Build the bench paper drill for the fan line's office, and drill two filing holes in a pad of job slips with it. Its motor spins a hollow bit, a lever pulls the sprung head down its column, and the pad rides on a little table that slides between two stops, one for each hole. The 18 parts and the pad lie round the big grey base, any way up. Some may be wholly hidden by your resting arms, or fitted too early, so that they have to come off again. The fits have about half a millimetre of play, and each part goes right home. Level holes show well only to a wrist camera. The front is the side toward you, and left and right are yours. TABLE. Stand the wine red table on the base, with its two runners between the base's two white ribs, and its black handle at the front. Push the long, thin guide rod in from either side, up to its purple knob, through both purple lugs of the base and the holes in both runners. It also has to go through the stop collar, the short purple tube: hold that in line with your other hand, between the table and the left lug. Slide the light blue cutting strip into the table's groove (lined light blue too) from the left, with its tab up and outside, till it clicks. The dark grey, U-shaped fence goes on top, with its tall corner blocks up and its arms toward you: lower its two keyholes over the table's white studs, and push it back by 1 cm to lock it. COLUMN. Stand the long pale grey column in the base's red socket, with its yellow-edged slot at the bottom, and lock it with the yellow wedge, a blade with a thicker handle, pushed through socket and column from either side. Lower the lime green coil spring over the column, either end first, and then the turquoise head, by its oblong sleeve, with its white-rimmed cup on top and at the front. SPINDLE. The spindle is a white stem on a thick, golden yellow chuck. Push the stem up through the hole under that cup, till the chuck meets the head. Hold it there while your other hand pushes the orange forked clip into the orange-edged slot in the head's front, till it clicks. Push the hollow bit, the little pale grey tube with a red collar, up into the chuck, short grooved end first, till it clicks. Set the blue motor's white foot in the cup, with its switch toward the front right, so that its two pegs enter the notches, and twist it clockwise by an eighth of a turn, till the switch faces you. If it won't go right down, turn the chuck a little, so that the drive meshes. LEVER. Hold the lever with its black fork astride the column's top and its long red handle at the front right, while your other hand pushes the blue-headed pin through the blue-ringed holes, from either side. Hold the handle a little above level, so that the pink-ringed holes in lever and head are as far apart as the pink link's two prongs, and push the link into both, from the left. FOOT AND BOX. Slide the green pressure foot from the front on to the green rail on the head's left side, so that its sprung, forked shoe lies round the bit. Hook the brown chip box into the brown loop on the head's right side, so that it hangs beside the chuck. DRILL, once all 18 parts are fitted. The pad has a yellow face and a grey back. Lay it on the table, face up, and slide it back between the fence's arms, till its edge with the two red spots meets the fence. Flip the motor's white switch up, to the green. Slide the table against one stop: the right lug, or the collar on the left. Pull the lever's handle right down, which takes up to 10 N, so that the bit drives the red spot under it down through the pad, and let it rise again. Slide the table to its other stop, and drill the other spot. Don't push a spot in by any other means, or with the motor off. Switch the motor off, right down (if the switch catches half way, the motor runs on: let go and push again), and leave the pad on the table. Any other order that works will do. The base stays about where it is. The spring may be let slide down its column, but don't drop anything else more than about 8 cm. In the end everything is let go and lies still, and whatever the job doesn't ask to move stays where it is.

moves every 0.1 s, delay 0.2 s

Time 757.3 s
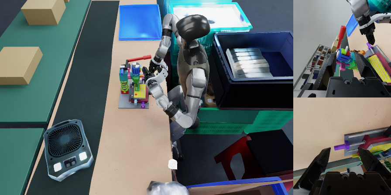C553 R501721467457589485492480402069e533652509 L497676432472515595547588500044e542691363

L498502499
L499502499
hold
hold
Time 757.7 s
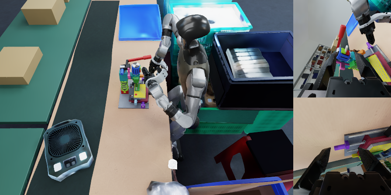C553 R501721467457589485492480402069e533652509 L497677432471515595547588500044e542691363

hold
hold
hold
hold
